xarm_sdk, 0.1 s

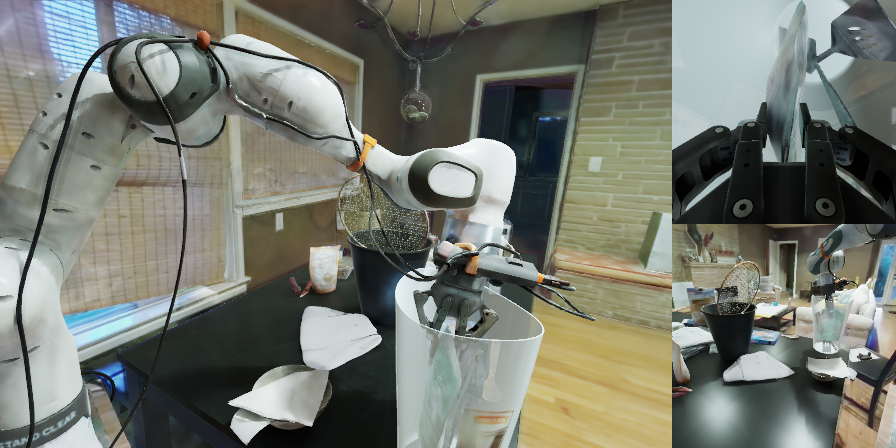R 479 -393 229, -27 2 -96, 53 -83 -16, 29. Camera 9 -604 547, 70 68 -21, 70 -71 2
arm.set_servo_cartesian([479.5, -393.2, 228.6, -170.3, 12.1, 34.4])
arm.set_gripper_position(276)

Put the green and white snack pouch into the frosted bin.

arm.set_servo_cartesian([480.3, -392.7, 227.3, -171.2, 11.2, 34.2])
arm.set_gripper_position(498)
